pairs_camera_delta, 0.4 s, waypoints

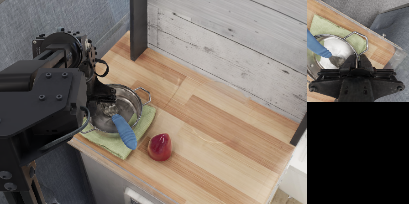R -111 10 696, -1 55 83, -100 -8 4, 6. Camera 612, 0 -57 -82

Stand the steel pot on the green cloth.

position x=-1 y=+6 z=+2 rotation rx=-0.7 ry=-0.2 rz=-0.8 grip=-6
